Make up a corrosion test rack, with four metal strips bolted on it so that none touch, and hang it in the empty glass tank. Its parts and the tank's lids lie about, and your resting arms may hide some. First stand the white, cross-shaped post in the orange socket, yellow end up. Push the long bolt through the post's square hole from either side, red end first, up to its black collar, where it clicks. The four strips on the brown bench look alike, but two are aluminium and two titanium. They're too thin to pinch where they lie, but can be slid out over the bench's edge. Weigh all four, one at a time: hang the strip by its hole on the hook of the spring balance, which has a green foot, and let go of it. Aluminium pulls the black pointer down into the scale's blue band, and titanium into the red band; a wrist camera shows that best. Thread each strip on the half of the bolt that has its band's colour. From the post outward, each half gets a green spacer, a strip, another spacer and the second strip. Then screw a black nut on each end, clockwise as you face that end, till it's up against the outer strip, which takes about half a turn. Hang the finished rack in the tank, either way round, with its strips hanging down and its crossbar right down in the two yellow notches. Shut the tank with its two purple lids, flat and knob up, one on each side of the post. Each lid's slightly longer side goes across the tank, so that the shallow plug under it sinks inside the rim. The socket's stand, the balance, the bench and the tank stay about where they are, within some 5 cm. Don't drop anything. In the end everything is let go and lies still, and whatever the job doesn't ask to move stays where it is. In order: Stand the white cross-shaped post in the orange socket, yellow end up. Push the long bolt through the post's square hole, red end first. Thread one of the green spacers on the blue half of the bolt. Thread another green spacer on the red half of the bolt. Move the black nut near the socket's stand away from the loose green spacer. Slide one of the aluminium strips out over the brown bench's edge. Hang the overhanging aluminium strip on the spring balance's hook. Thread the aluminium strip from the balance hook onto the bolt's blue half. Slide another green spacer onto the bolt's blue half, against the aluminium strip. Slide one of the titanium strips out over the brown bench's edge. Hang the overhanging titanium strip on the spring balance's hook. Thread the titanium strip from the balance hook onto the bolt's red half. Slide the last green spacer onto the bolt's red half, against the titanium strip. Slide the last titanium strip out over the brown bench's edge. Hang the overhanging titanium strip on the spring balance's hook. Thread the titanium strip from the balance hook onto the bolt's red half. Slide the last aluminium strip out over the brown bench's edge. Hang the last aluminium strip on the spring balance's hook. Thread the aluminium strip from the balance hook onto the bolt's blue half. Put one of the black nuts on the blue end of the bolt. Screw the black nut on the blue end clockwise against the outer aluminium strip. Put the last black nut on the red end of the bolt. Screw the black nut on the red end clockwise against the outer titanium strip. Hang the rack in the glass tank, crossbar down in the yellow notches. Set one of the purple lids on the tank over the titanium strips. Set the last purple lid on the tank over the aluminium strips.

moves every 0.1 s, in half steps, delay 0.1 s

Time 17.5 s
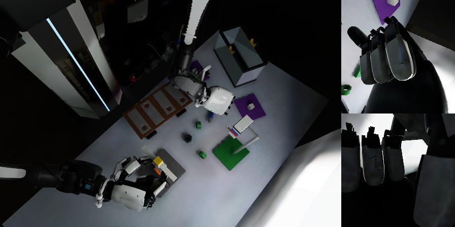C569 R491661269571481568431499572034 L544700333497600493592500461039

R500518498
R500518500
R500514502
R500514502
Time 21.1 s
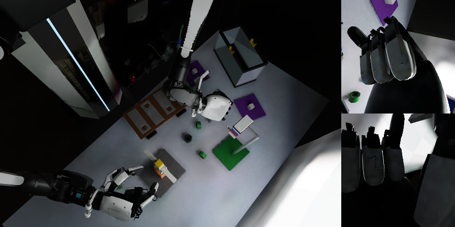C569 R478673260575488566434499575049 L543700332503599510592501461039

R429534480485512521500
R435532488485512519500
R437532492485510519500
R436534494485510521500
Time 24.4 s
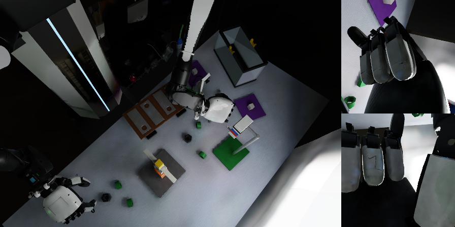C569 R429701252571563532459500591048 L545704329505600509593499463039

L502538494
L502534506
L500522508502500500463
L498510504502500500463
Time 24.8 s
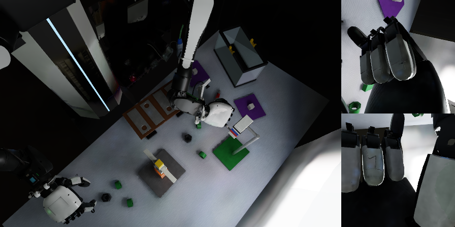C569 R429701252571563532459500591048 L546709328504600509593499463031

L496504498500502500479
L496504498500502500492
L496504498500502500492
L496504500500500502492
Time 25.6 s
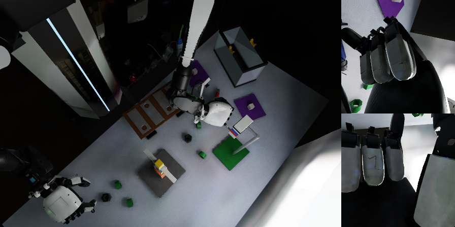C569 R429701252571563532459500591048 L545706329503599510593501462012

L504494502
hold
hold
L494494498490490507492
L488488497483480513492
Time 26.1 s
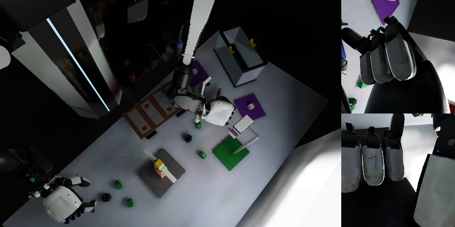C569 R429701252571563532459500591048 L545704328503600508593500464012

L490480493477474515492
L491474486475474515492
L489472485477474515492
L487472483475476515492
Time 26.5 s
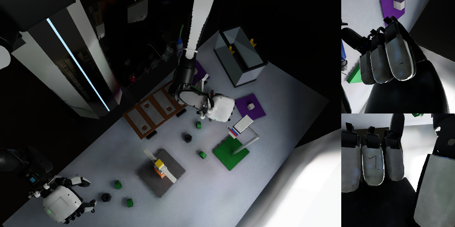C569 R429701252571563532459500591048 L542701327491599493598507480012

L487474481473476516492
L487474481475476515492
L489474481475478515492
L489476479473478516492
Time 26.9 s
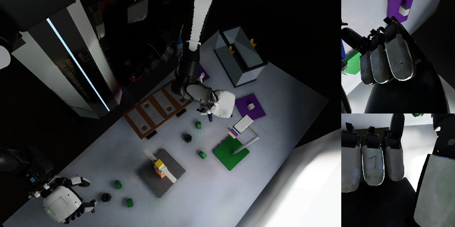C569 R429701252571563532459500591048 L538696323483594471598517496012

L489476481473476516492
L489478481473476516492
L489478479473478514492
L489478481473478516492
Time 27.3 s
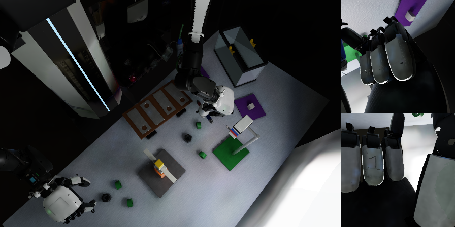C569 R429701252571563532459500591048 L536692318480584450596528509012

L487478481473478516492
L489478481473476514492
L489480481475476513492
L489482481475476515492
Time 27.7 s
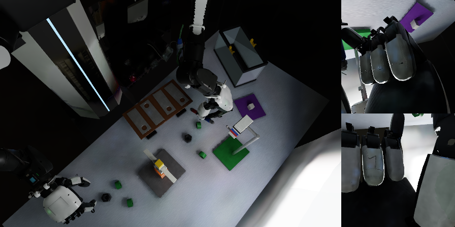C569 R429701252571563532459500591048 L533689314482571432590541518012

L491482482475476515492
L491482482475476513492
L491482482475476513492
L489484483475476513492
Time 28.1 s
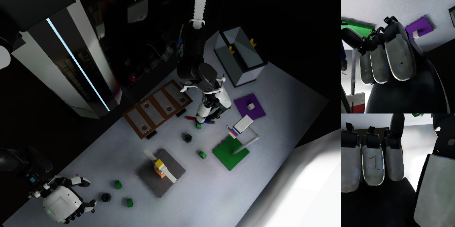C569 R429701252571563532459500591048 L531685310489555417581553525012

L489484485477476513492
L489484487477476515492
L489486487477476515492
L489488487477476515492
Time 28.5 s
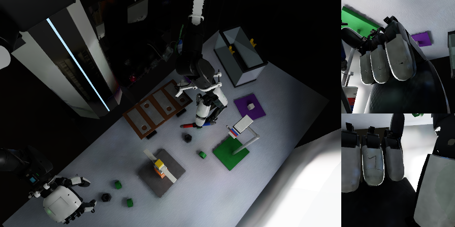C569 R429701252571563532459500591048 L529681306501539408569566529012

L489488487477476517492
L487488489479478517492
L489486489479478517492
L489486489477476517492
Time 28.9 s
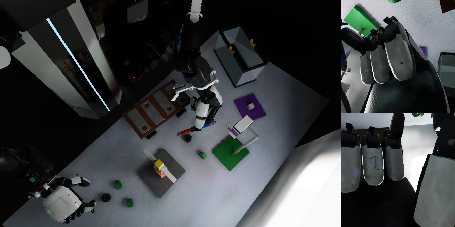C569 R429701252571563532459500591048 L528679304514524404555578528012

L489486487477476517492
L487488489479478517492
L485488489479478519492
L485488489479480521492
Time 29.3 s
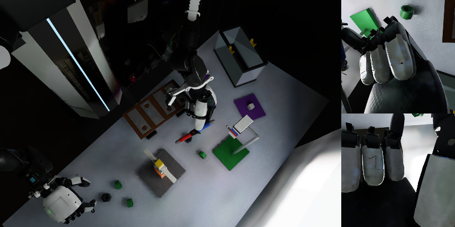C569 R429701252571563532459500591048 L527676301528512405542588524012

L485488487479480521492
L487486487479478521492
L483488487479480521492
L481488487479480523492
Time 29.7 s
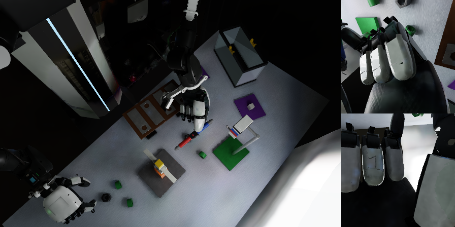C569 R429701252571563532459500591048 L525673299545503411522597514012

L477490483479482523492
L473490478479482523492
L475496483489492515492
L473500484496500506492
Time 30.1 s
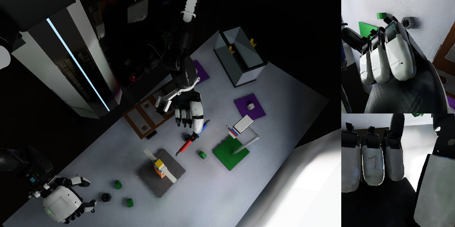C569 R429701252571563532459500591048 L522671296556499417507600504012

L479500483496500504492
L481500483
L481498483496500504492
L485496485
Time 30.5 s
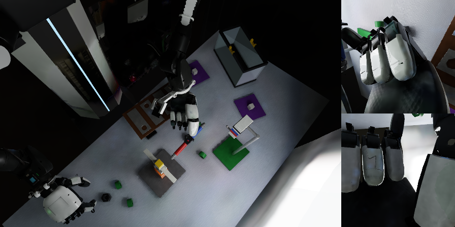C569 R429701252571563532459500591048 L519671294557500418504600503012

L485498485
L485498485498498502492
L487498487
L491498490
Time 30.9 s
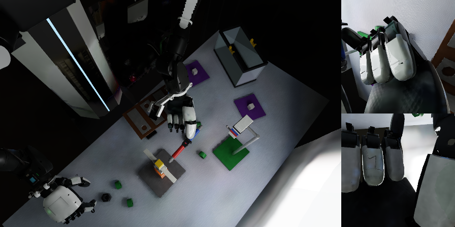C569 R429701252571563532459500591048 L516671292558500419503600502012

L498498494
hold
hold
hold
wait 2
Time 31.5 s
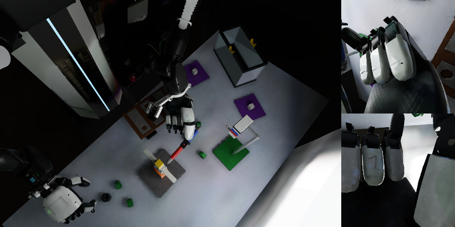C569 R429701252571563532459500591048 L516671291558500418503600502012

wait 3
L498500502498504502492
L494502504498508504492
L494502500
L498504498
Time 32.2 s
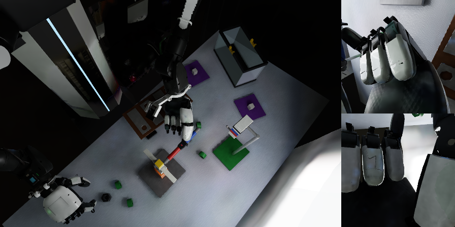C569 R429701252571563532459500591048 L514670291554499416501600500012

L494504492
L487504491
L485502491
L489500491
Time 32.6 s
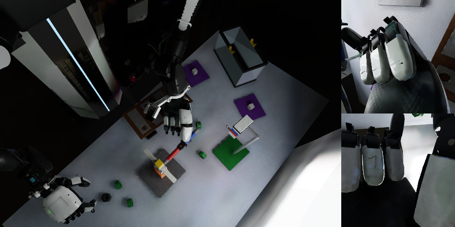C569 R429701252571563532459500591048 L513671290555500416501600501012

L489500491
L489500491
L487500489
L487500489
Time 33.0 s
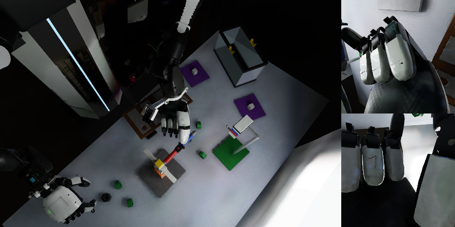C569 R429701252571563532459500591048 L511671288555500416501600501012

L487502489
L492502492
L490500493
L489500491
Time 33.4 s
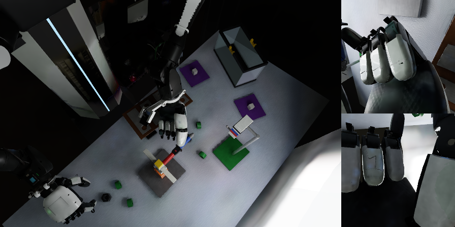C569 R429701252571563532459500591048 L509671286555500416501600501012

L487502489
L487502489
L487500489
L492500492
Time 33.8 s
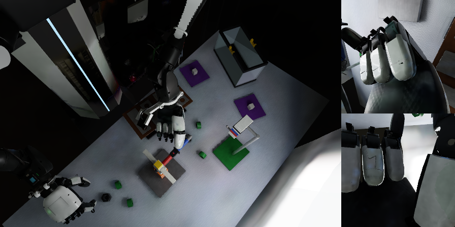C569 R429701252571563532459500591048 L507671284555500416501600501012

L490502493
L489502491
L487500489
L487500489
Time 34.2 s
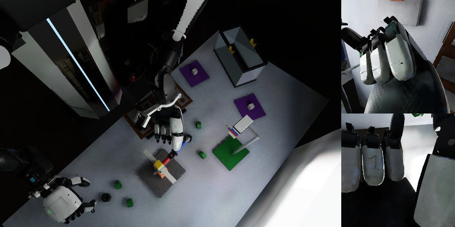C569 R429701252571563532459500591048 L505671283555500416501600501012

L487500489
L491502490
L489502491
L489500491
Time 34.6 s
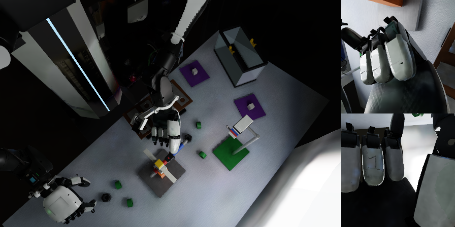C569 R429701252571563532459500591048 L503671281555500416501600501012

L487500489
L489500491
L494500494
hold
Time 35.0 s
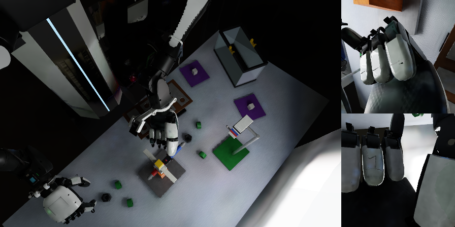C569 R429701252571563532459500591048 L501671279554500416501600501012

hold
hold
L498500498
L494500494500498500492
L488498493
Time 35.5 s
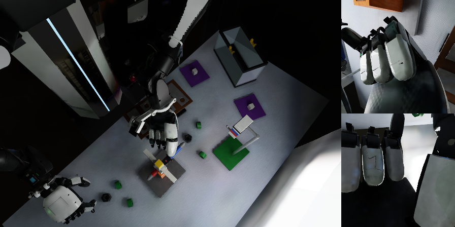C569 R429701252571563532459500591048 L501671279555500417501600501012

L483498491498504502492
L483496491496506502492
L488496493
L488498495
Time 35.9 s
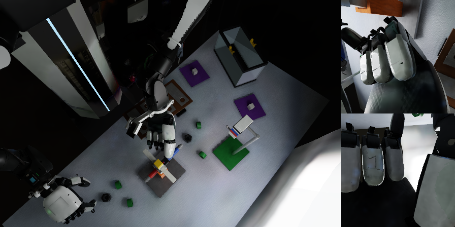C569 R429701252571563532459500591048 L499670277554499416501600500012

L488498493498504500492
L483494491496506502492
L483492489496506502492
L479490487496506502492
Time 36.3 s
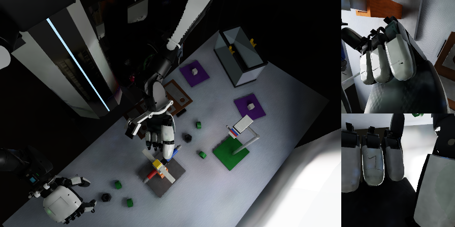C569 R429701252571563532459500591048 L498670276554499416501600499012

L477490487494506502492
L481490489494506502492
L477492489496506502492
L473492488496508504492
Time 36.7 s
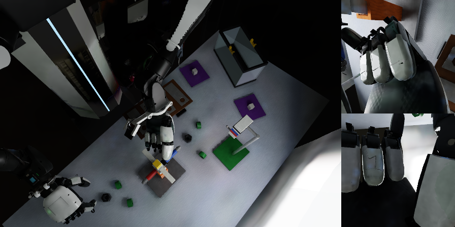C569 R429701252571563532459500591048 L498670276554499416500600499012

L469494488496508504492
L465494490496508504492
L463494490496510506492
L469494490496508504492
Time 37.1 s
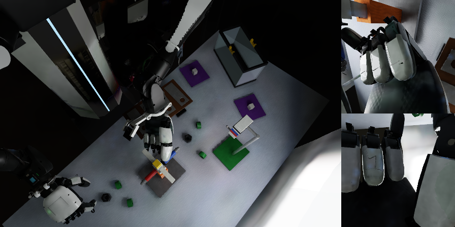C569 R429701252571563532459500591048 L497670275553499415500600499012

L475494489496506502492
L477492487496506502492
L481488485494506500492
L483486485494506500492
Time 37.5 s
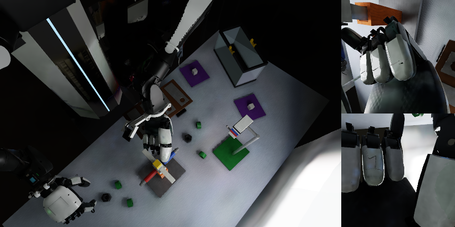C569 R429701252571563532459500591048 L496670274553499415500600499012

L479486485494506502492
L471486486494508502492
L467486484494510504492
L467488484494508504492
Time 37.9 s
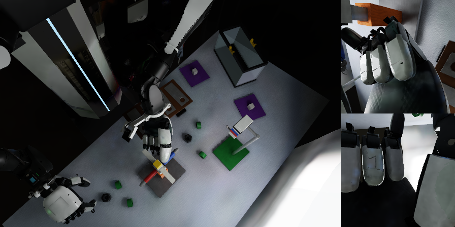C569 R429701252571563532459500591048 L496670274554499416501600499012

L467492486494508504492
L467492486494510504492
L467490486494510504492
L467490486494510504492
